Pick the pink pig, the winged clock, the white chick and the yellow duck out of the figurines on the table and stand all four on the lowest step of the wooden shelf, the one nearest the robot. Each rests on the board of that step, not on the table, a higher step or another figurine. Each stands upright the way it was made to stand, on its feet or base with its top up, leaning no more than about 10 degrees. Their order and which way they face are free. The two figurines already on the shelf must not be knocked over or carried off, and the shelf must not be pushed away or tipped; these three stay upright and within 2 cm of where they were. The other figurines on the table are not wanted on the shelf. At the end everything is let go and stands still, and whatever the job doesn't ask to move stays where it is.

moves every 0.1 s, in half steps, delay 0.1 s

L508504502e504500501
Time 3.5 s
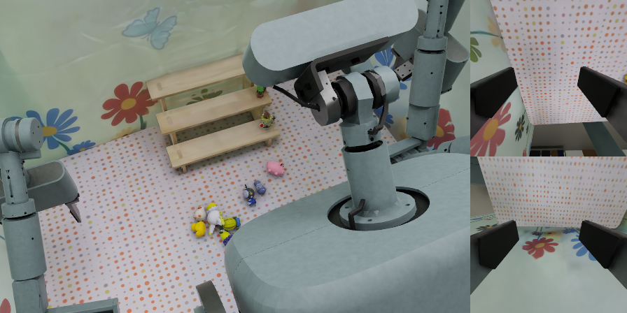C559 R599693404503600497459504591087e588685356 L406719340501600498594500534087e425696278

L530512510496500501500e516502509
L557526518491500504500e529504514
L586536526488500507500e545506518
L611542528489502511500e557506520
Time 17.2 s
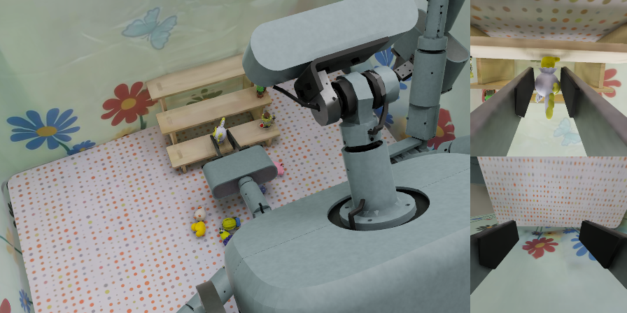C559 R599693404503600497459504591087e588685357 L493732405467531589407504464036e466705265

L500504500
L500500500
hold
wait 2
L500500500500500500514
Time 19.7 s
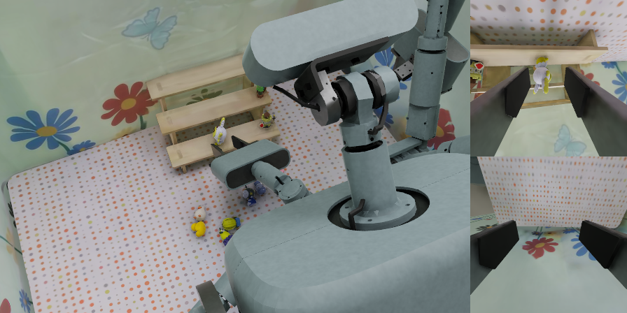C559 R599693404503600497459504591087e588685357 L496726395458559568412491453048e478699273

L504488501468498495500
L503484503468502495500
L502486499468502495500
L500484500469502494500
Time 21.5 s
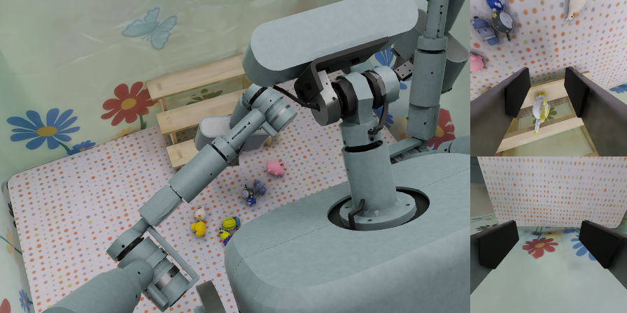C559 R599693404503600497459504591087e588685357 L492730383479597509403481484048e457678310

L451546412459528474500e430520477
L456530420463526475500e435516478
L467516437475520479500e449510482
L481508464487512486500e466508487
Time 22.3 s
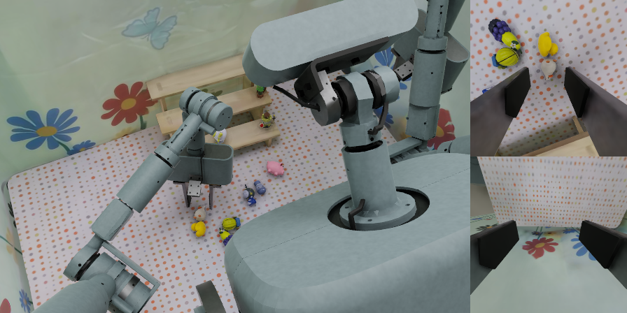C559 R599693404503600497459504591087e588685357 L481740361499598478401502512048e440683305

hold
L498508499500502500491
L498516499499504502491
L500518500e522508494
L500516500498504501500e525510492
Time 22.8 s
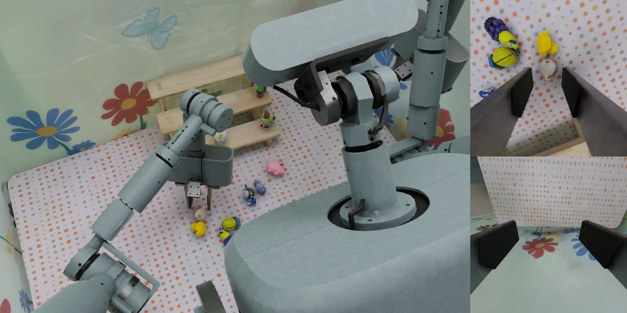C559 R599693404503600497459504591087e588685357 L481742362498598478401501513040e440683305

L505512497
L501510498
L499512498
L499510498
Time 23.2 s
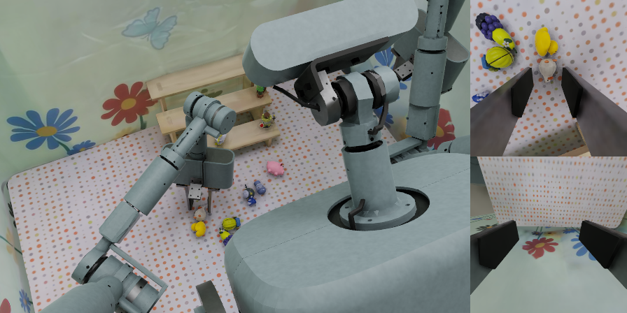C559 R599693404503600497459504591087e588685357 L481744361497597477401501514040e443684304

L501510498
L501510498
L499508498e508508492
L499506498e510506494
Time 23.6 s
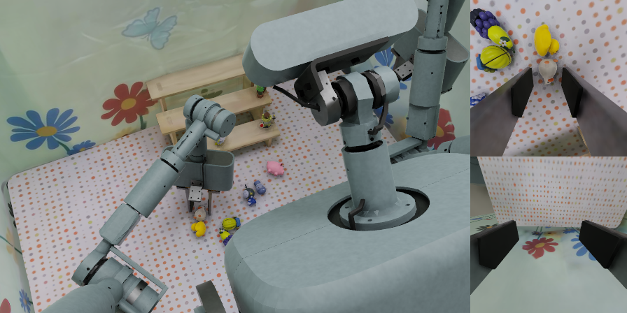C559 R599693404503600497459504591087e588685357 L481746361497597477401501514040e443685303

L502506499
L501504498
L501504498
L501506498
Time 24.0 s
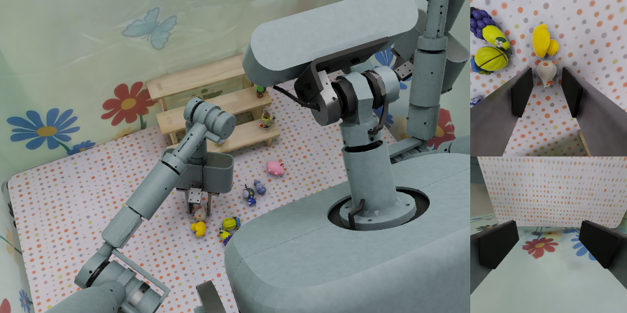C559 R599693404503600497459504591087e588685357 L481748360497597477401501514040e444686302

L500504500
L500504500
L499504498
L499504498
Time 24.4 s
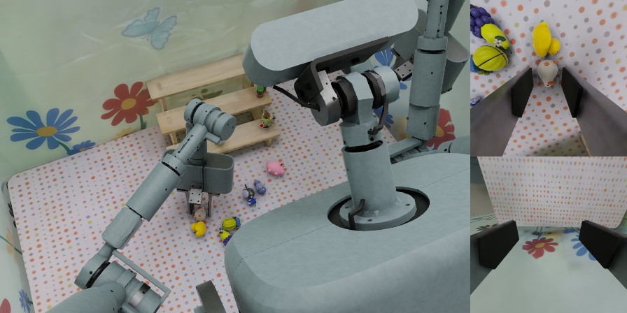C559 R599693404503600497459504591087e588685357 L481749360498597477401501514040e444686302

L500506500
L500506500
L501504498
L501504498
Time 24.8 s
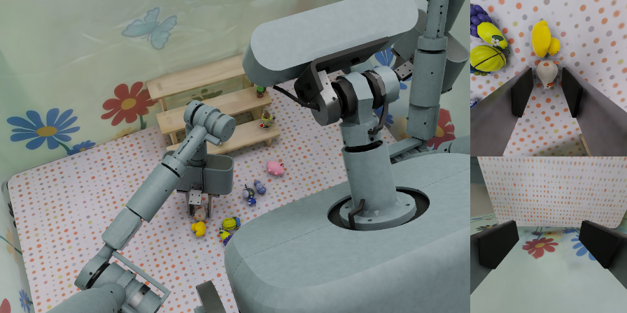C559 R599693404503600497459504591087e588685357 L481749360498597477401501514040e444686302

L501504498
hold
hold
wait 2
L498500499500500500479
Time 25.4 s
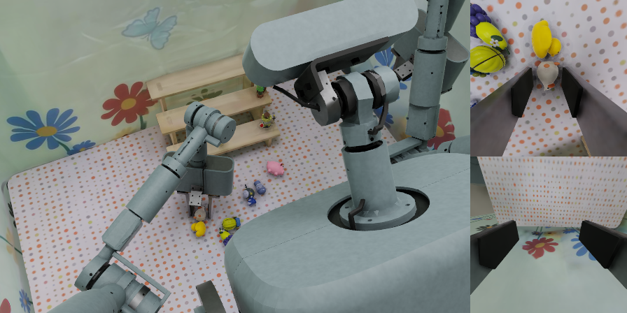C559 R599693404503600497459504591087e588685357 L481750360498597477401501514040e444686301

L500500500500500500479
L500500500500500500493
L500500500500500500493
L500500500500500500493
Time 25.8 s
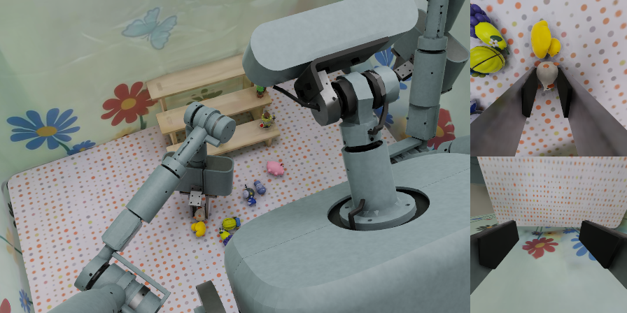C559 R599693404503600497459504591087e588685357 L481750360498597477401501514027e444686301

L500496500
L500492500
L500484500
L500476500
L499470504
L498464508
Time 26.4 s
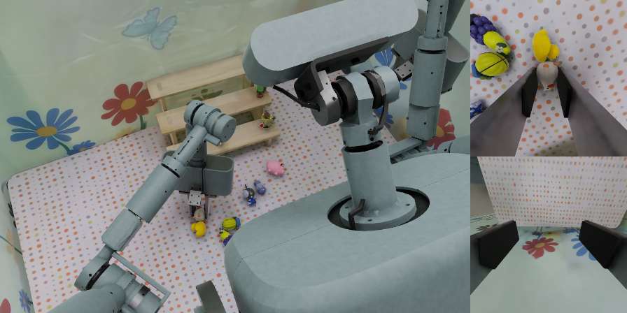C559 R599693404503600497459504591087e588685357 L481747359497597476401501515027e444686301

L497476510508498500490
L500492508516496502490
L497496503524494504490
L498498501530492504490
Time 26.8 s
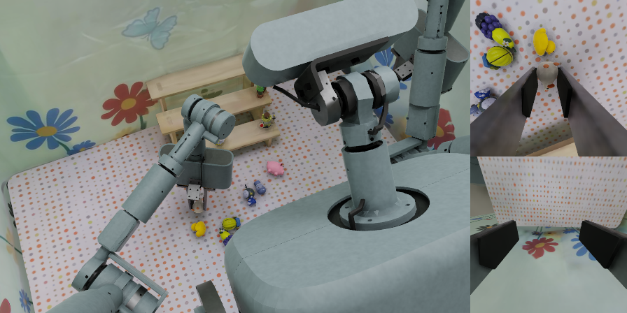C559 R599693404503600497459504591087e588685357 L480742362497599485401498513027e442687300

L498498501532492503490
L498498501532494503490e508544432
L498498501532494505490e519546429
L502498499531492502490
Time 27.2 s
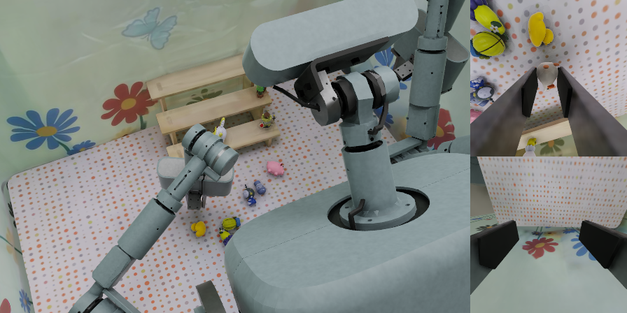C559 R599693404503600497459504591087e588685357 L480741363494599511400493506027e440695287

L500498500531492502490
L498500499532492503490e512534425
L498500499532492505490e523536417
L500500500530492504490
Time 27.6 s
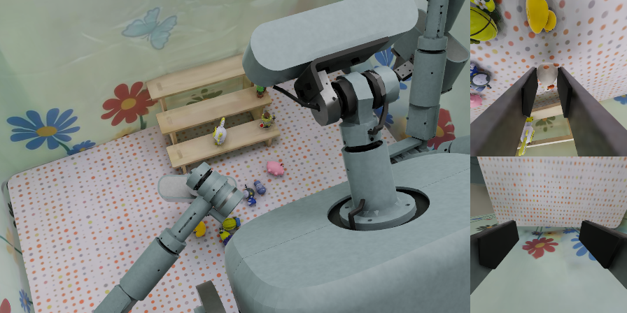C559 R599693404503600497459504591087e588685357 L479739365490593535401490497027e441703272

L500500500531492502490
L496498501532492503490e522524413
L498498501532494505490e536522404
L501502496530492504490
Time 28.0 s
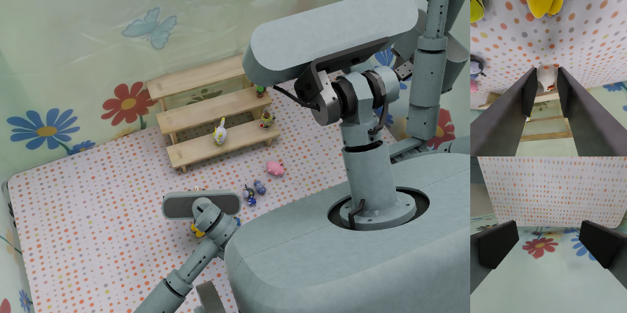C559 R599693404503600497459504591087e588685357 L479738366485581557401490489027e443707256

L501502498531492502490
L498500501530492504490e526506418
L496500501530492504490e542504414
L499502498531492502490
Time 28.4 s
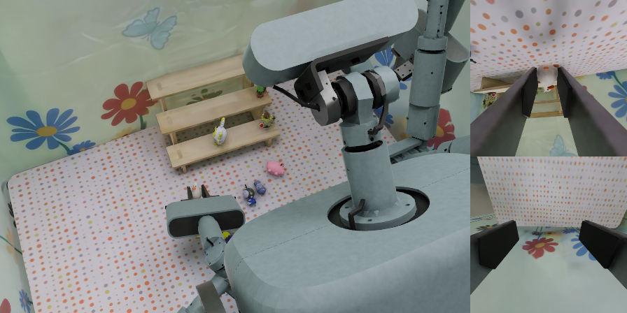C559 R599693404503600497459504591087e588685357 L479736368480563575402491481027e447709240

L496502499530492504490
L496500501532492505490e529496446
L498502499518496503490e532496459
L500510494
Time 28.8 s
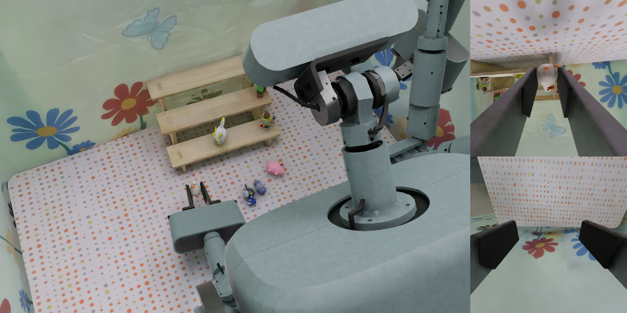C559 R599693404503600497459504591087e588685357 L479735368474544586404495473027e451709229

hold
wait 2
L490494520506500502490e499500510
L469480568520500503490e494502531
L449472612530502504490e487504555
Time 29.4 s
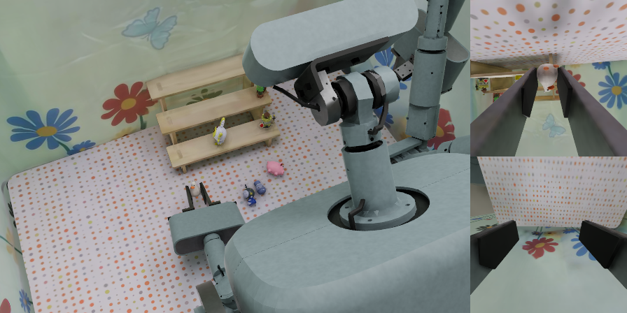C559 R599693404503600497459504591087e588685357 L477735372474540588404495473027e451709229

L443476627532508505490e484502566
L449486611524510504490e484500560
L463498569512506503490e491498541
L484498527e497500518
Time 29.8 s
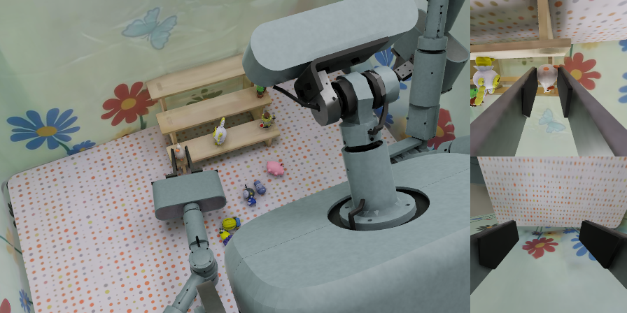C559 R599693404503600497459504591087e588685357 L467731396478521595402498478027e449709240

L496498505
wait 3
L500502500
L500504500
L501504498498500499490
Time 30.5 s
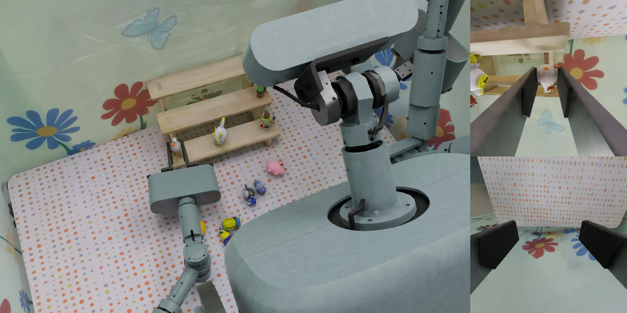C559 R599693404503600497459504591087e588685357 L465730398479520596402498479027e448709242

L501506498
L498508499
L500506500
L501504498
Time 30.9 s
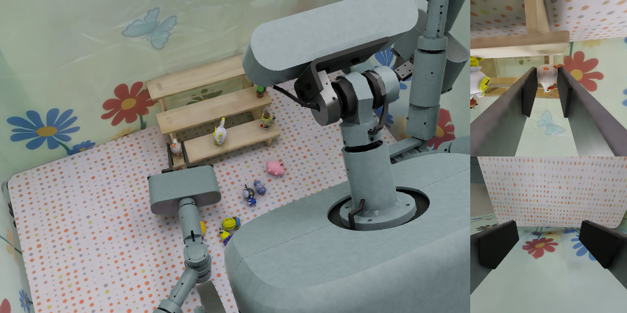C559 R599693404503600497459504591087e588685357 L465731398479521595402498479027e448709242

L501504498498500499490
L498506499
L498506499
L500506500
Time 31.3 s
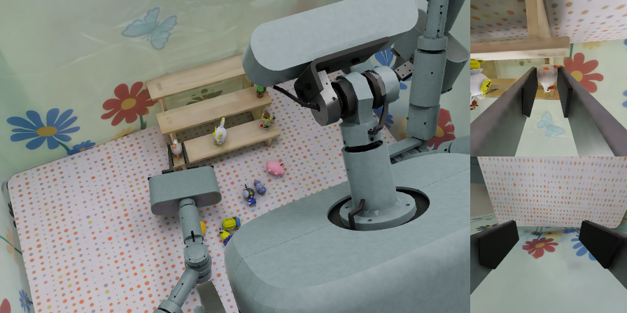C559 R599693404503600497459504591087e588685357 L465732398479521595402498479027e448709242

L500506500498500499490
hold
hold
L500504500
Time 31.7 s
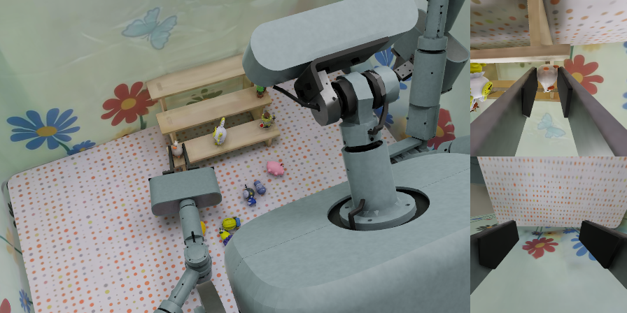C559 R599693404503600497459504591087e588685357 L466734397479522595402498479027e448709242

L500506500
L500504500
L500504500
L498506499
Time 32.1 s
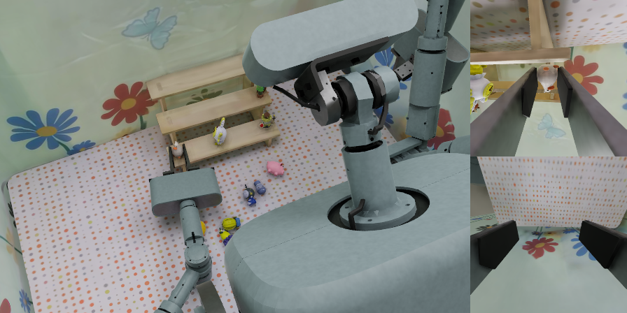C559 R599693404503600497459504591087e588685357 L466734397479522595402498479027e448709242

L498506499
L500504500
L500506500
L500506500
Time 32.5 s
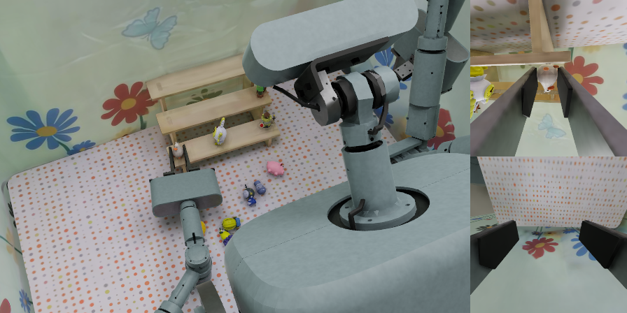C559 R599693404503600497459504591087e588685357 L466735397479522595402498479027e448709242

L500506500
L500500500
L500500500
hold
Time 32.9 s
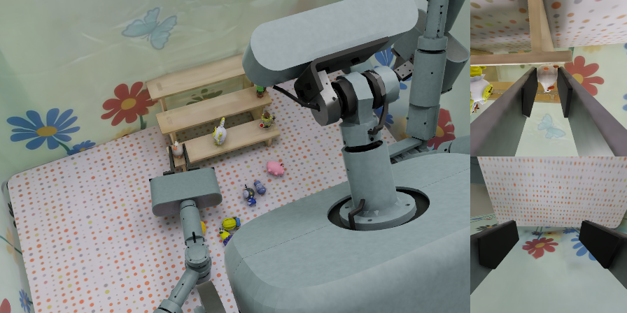C559 R599693404503600497459504591087e588685357 L466735398479521595402498479027e448709243

hold
L500502500500500500514
L500502500500500500513
hold
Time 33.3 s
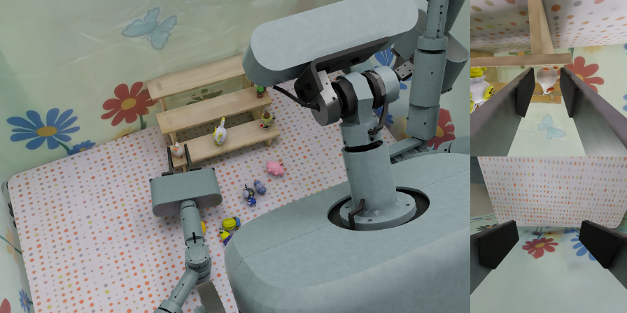C559 R599693404503600497459504591087e588685357 L466735398479522595402498479037e448709243

hold
hold
hold
L501496496
L502492492
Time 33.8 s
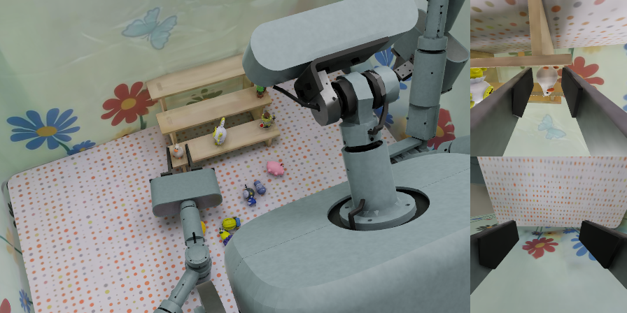C559 R599693404503600497459504591087e588685357 L466735398479522595402498479039e448709242

L504488485
L508482479
L507474473
L507468467
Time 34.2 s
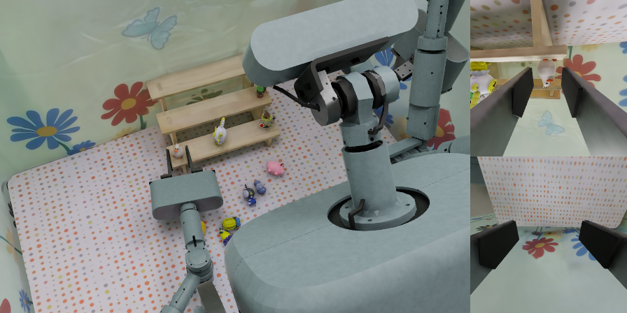C559 R599693404503600497459504591087e588685357 L467732394479522595402498479039e449709239

L504480478495496495500
L502496492491494489500
L503496497487490480500
L501494496482486474500
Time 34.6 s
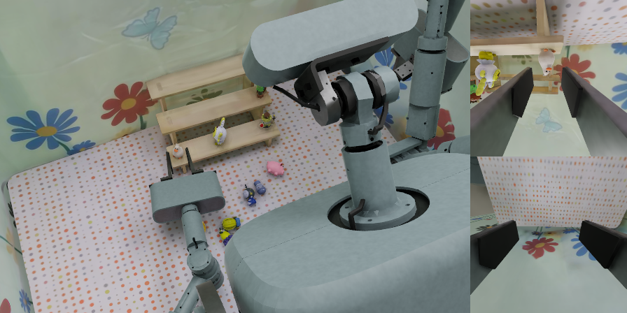C559 R599693404503600497459504591087e588685357 L467729390477528593403502475039e454709236

L503494497480486474500
L505494497480486474500e522498535
L503494497480484474500e509498544
L502492501482486474500
